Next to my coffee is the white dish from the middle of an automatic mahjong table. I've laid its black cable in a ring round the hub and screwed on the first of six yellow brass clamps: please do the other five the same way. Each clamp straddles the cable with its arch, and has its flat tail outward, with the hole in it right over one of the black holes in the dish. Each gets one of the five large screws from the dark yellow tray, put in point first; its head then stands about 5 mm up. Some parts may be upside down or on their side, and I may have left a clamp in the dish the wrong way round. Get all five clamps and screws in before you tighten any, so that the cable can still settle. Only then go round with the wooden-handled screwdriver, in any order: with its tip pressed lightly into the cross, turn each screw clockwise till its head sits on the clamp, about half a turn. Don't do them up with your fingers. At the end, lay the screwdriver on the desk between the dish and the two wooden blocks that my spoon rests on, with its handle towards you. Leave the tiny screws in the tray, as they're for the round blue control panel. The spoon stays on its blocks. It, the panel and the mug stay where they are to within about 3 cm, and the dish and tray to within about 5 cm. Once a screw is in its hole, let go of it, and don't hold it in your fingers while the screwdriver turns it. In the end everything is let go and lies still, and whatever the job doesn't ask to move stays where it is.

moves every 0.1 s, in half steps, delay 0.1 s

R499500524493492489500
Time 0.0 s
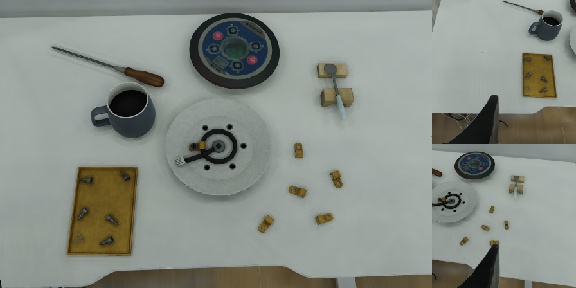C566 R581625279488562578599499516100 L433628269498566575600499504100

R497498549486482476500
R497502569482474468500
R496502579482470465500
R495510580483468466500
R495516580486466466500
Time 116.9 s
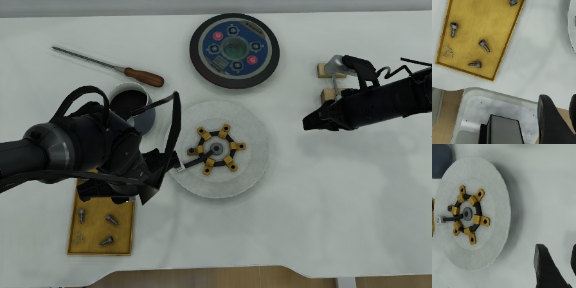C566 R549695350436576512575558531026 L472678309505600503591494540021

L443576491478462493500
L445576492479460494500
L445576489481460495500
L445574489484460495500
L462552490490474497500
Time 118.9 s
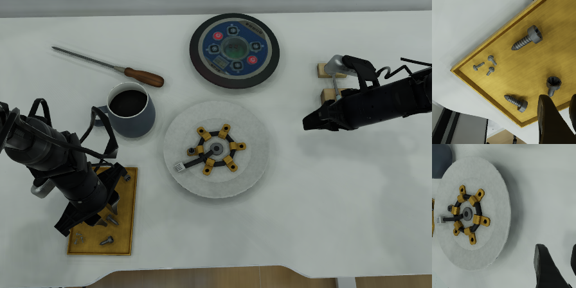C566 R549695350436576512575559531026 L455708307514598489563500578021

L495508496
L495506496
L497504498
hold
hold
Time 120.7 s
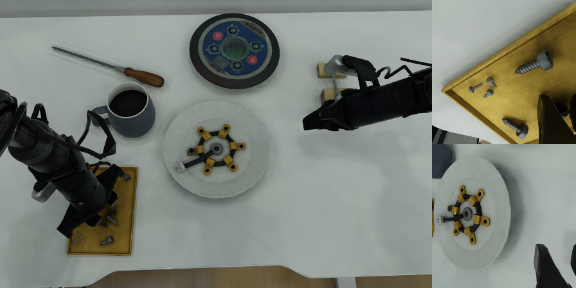C566 R549695350436576512575559531026 L454714309515598489558501581021

L501502506
L502502504
L502502504
L502502504
L502500504
hold
L500498503
L499498502500498500486
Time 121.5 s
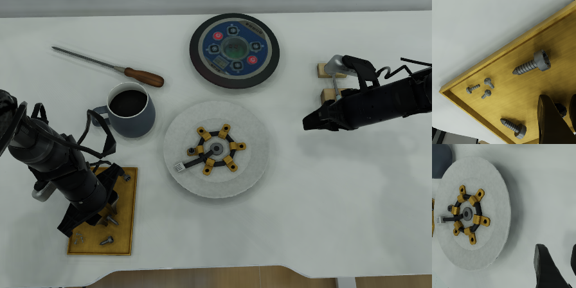C566 R549695350436576512575559531026 L454714309515598489558500581021

L500500500500500500486
L500500500502500501493
hold
hold
hold
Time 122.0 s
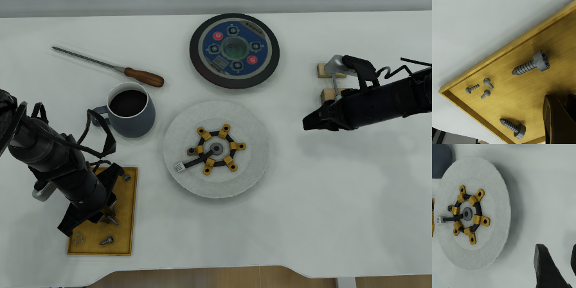C566 R549695350436576512575559531026 L454714309515598489558500581012

L498452499
L497404498
L512394502507506498490
L526408500511516496490
L543444504519524495504
L557470509527530496500
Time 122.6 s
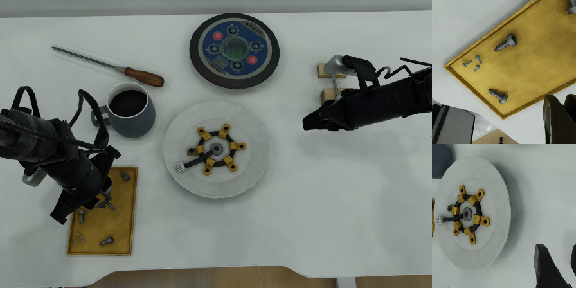C566 R549695350436576512575559531026 L456699313516599498560492579012

L563486517532534498490
L564488525538534500490
L563488530539534503504
L563488530537534504500
L565488531538534507500
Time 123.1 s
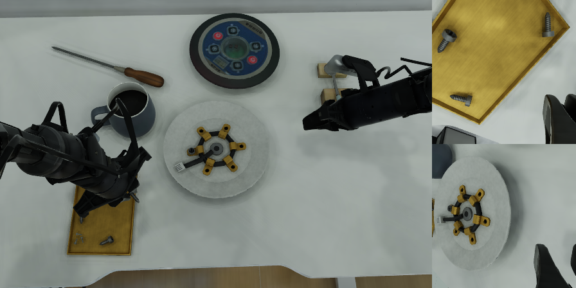C566 R549695350436576512575559531026 L469697318517597518577476559012

L564490528538534507490
L566494527538532507490
L566496527537532509504
L567496528540532511500
L569494532540532514490
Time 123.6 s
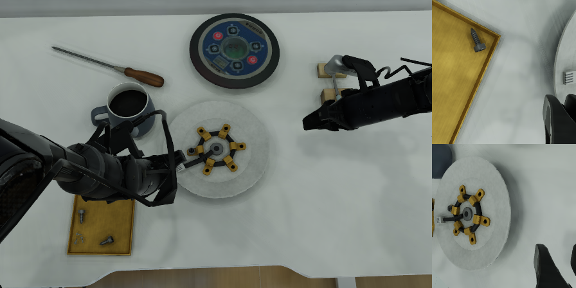C566 R549695350436576512575559531026 L482697325518590539588468534012

L569490535542528515490
L567490535540526517504
L565490534541524520500
L565490534541522522490
L565488531543518524490
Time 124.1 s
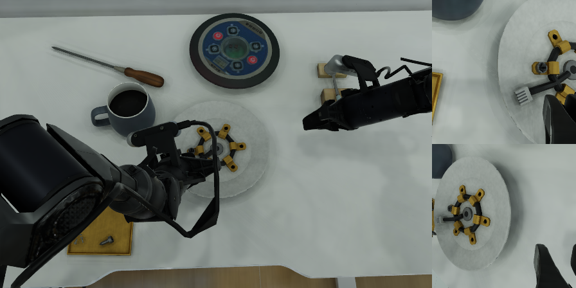C566 R549695350436576512575559531026 L495696332516578560596473509012

L565488531541516525504
L565488531541512525500
L564488533543510526490
L562486531543504526490
L559486529540500527504
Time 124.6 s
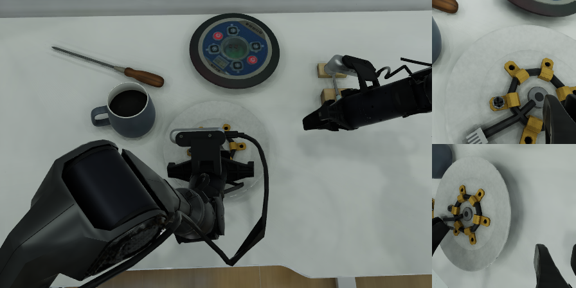C566 R549695350436576512575559531026 L506696338511562578599489496012

L543488519528500520500
L537488514523498516490
L534490515521496512490
L536490513520496511504
L531492509518496509500
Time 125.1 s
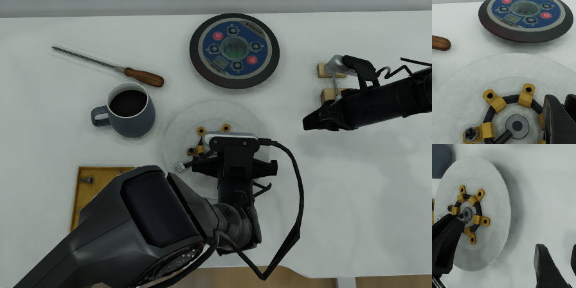C566 R549695350436576512575559531026 L514695343501545589600503497012

L525492504512498507490
L517498501508500503490
L516502500504500501504
L513504500
L512506497503502500490
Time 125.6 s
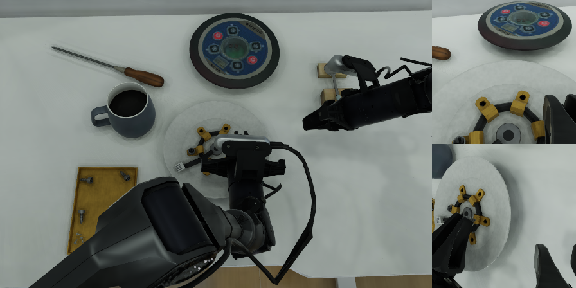C566 R549695350436576512575559531026 L516696344498540592600507499012

L511508496
L511504496501502498504
L512498497
L514492498501504498490
L514492498
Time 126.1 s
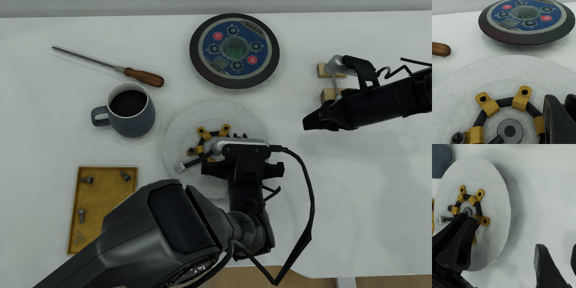C566 R549695350436576512575559531026 L516698344497540592600508500012

L514492498501504498504
L512492497
L511494499
L507494501501502498490
L504494501
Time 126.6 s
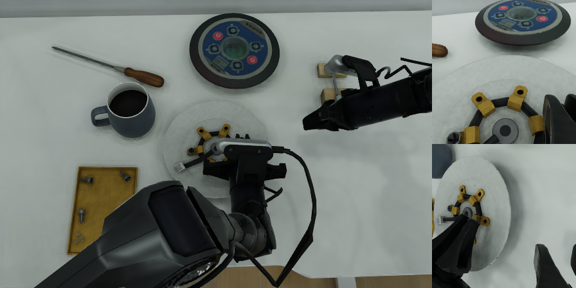C566 R549695350436576512575559531026 L517698344498539592600508498012

L502496501500500500504
hold
hold
L500502500500500500490
L500506500
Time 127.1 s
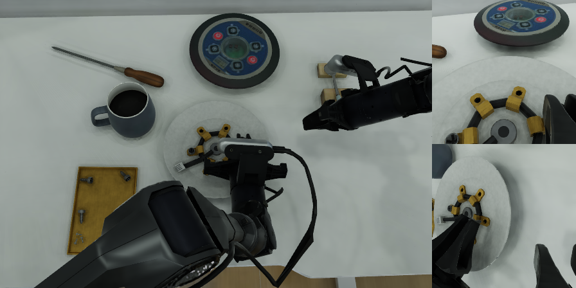C566 R549695350436576512575559531026 L517698344499539592600508498012

L502510501500500500504
L500514500
L498520499500500500490
L497524498
L495520496499498502504
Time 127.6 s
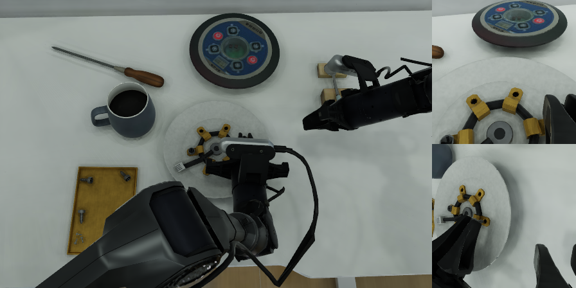C566 R549695350436576512575559531026 L518699344499539592600507498012

L494514498
L496512499499500502490
L494512498
L492512497499498502504
L494510498
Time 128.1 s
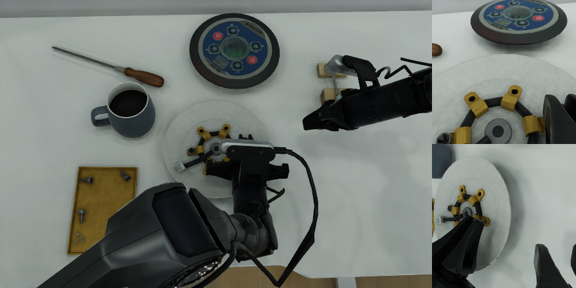C566 R549695350436576512575559531026 L518700344499539592600507498012

L496506499
L497502500500500500490
hold
L497500500500500500504
L497504500
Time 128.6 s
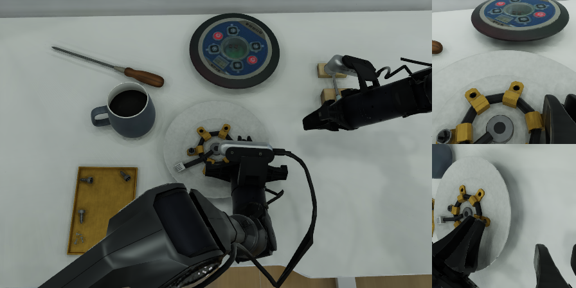C566 R549695350436576512575559531026 L518701344499539592600507498012

L497508500500500500490
L497508500500500500514
L500506500500500500510
L500504500499500502506
hold
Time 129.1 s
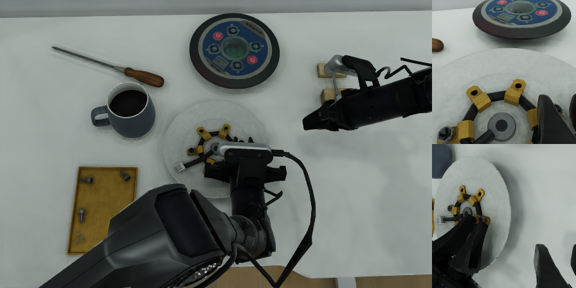C566 R549695350436576512575559531026 L518701344499539592600507498022

hold
hold
L493484499493508505500
L484468498490516510500
L469472494482524514500
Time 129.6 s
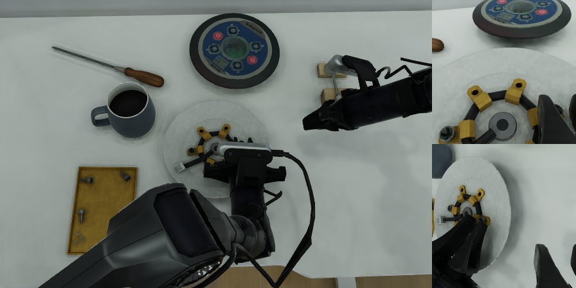C566 R549695350436576512575559531026 L517700343500542591599509496021

L463482496478530518500
L454496494472534519500
L449502490469536519500
L446502488469536516500
L443502485469536516500
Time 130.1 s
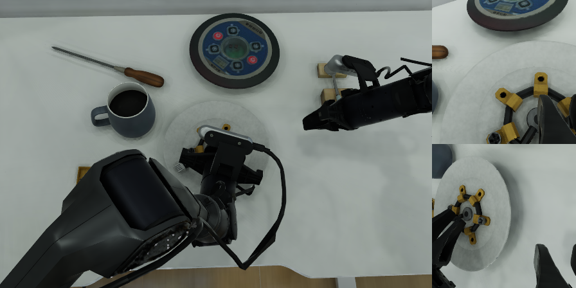C566 R549695350436576512575559531026 L507698342512558580595518473021

L441502484468536515500
L438502481466536517500
L434504481468536518500
L431504478468536518500
L429504477471538520500
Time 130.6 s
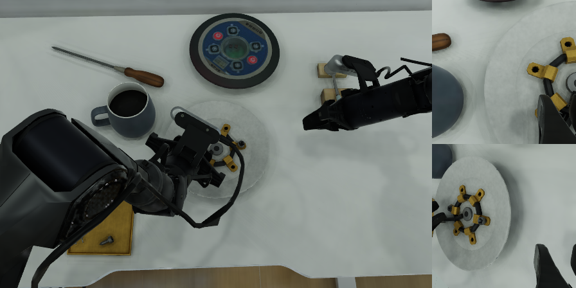C566 R549695350436576512575559531026 L494699340522576562584518448021

L426504477471538523500
L427504476474538526500
L426504474476538527500
L429504474479538529500
L430504475480538532500
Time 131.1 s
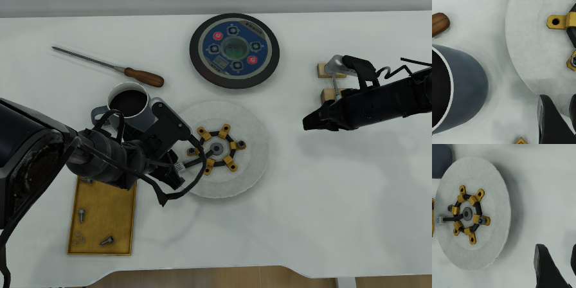C566 R549695350436576512575559531026 L481700337523587544567519428021

L429502477480538532500
L431500481481538531500
L433498485482538529500
L433498485482538526500
L433498485480538525500
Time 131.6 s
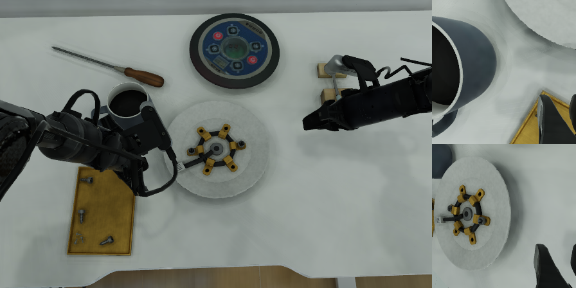C566 R549695350436576512575559531026 L467701333512596526539519410021

L434496483479536524500
L436496485477536525500
L437496483479538527500
L438496484479538529500
L440500483481536531500
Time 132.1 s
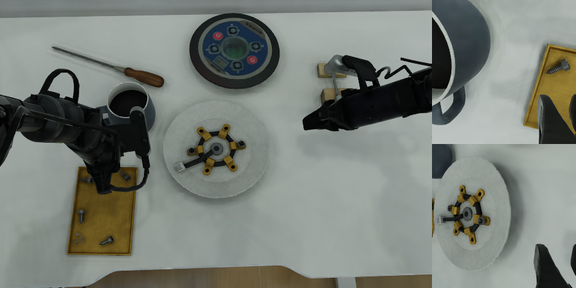C566 R549695350436576512575559531026 L456701331501599512512512401021

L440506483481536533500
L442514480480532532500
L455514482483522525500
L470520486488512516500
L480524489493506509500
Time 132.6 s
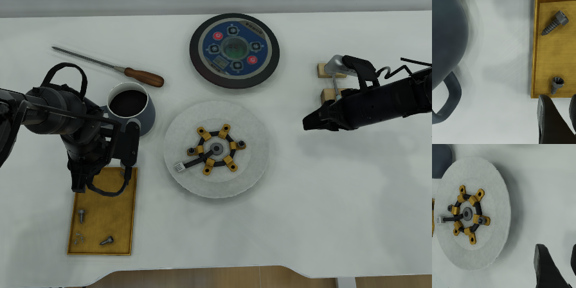C566 R549695350436576512575559531026 L448702330487599505491504400021

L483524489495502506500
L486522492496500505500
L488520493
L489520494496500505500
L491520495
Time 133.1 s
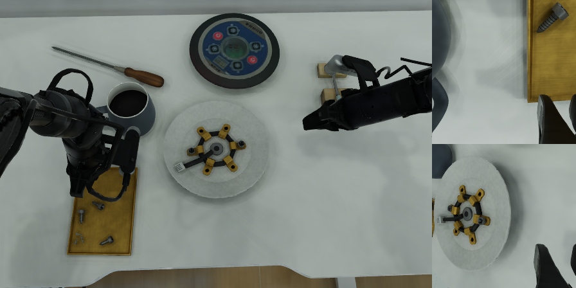C566 R549695350436576512575559531026 L447707329483599503489501401021

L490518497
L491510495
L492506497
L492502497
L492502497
